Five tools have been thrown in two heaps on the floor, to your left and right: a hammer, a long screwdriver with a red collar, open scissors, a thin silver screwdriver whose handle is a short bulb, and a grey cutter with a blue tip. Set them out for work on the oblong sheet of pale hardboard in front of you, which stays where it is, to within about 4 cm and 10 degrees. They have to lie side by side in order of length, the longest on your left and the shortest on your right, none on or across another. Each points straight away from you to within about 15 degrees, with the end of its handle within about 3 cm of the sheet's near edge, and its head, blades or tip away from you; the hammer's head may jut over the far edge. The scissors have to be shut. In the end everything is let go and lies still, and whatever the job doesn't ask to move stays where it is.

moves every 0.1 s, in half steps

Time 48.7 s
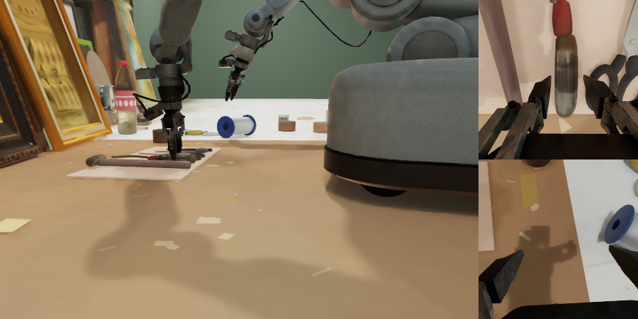C511 R489517614467594506516499599101e582385619 L457550506503600498514502599040e486430435

Re493492501 L495500496
L497500496
L500502496
hold
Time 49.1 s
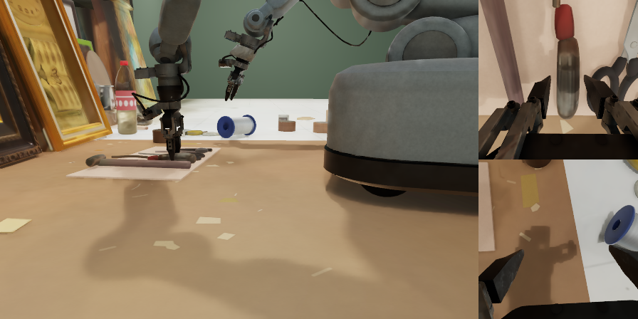C511 R489517614467594506516499599101e581385619 L456550505503600498514502599041e486430435

hold
hold
hold
hold
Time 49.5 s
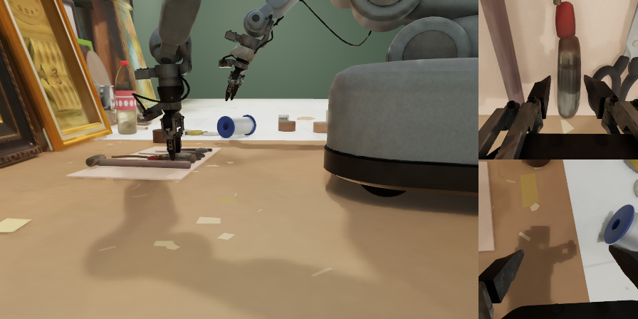C511 R489517615467594506516499599101e581385619 L456550505503600498514502599041e486430434

L497482501
L497466501
L497446507502500505500
L499434513503502508500
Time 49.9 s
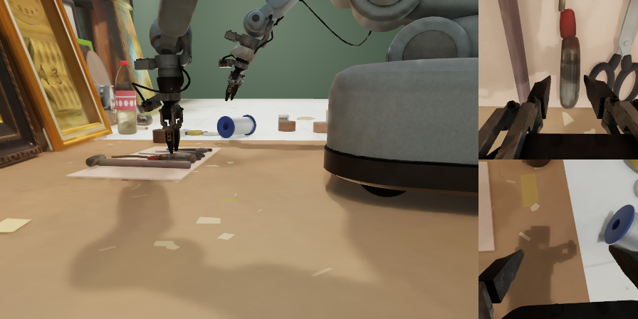C511 R489517615467594506516499599101e581385619 L456542505500600497514503599041e484428430

L505424527505502518540
L505416536506502529540
L515416543507504532540
L518420542506504534530
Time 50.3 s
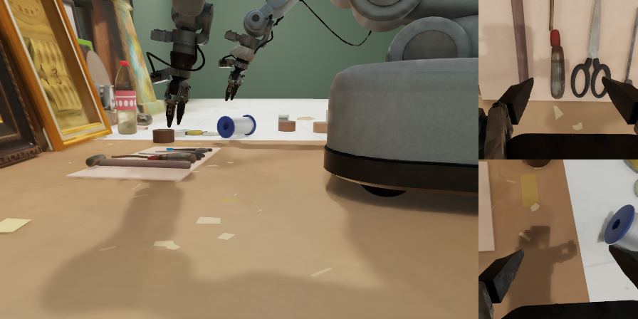C511 R489517615467594506516499599101e581385619 L455526510479598500512503599088e482425425

L516424536506504534518
L516426536507504532508
L514444526505504522500
L512462521504502515500
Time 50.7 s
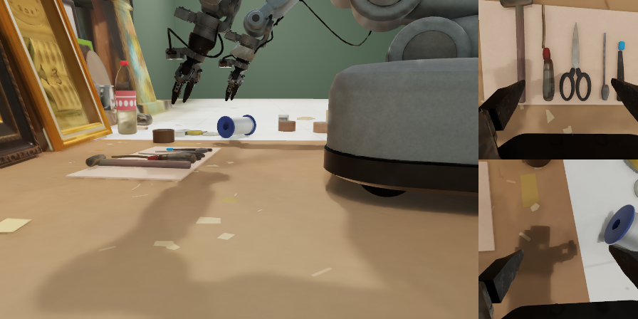C511 R489517615467594506516499599101e581385619 L457513516459591504513501599100e482424425

L506480511500500509500e490488511
L506494507e489488508
hold
hold
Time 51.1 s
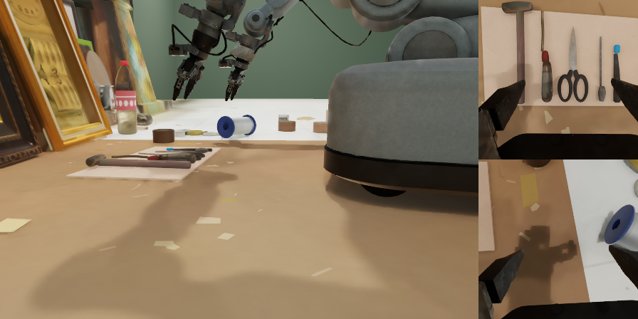C511 R489517615467594506516499599101e581385619 L458511517457590504513502599100e480423426

hold
hold
hold
hold
hold
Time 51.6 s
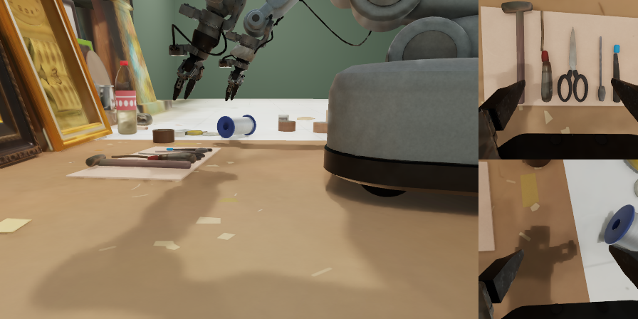C511 R489517615467594506516499599101e581385619 L458511517457590504513502599100e480423426

hold
hold
hold
hold
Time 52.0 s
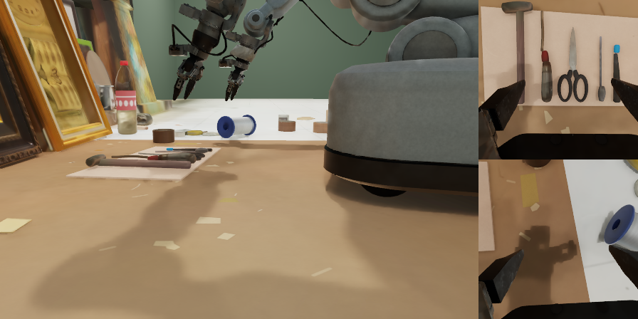C511 R489517615467594506516499599101e581385619 L458511517457590504513502599100e480423426

hold
hold
hold
hold
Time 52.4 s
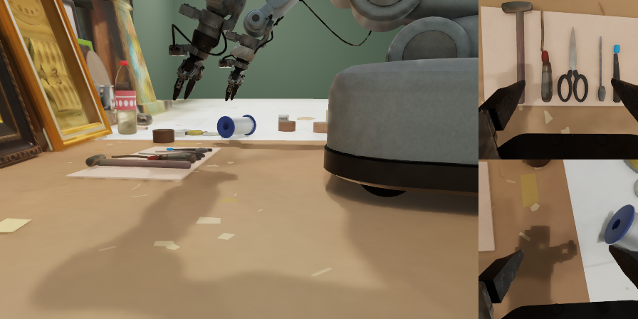C511 R489517615467594506516499599101e581385619 L458511517457590504513502599100e480423426

done
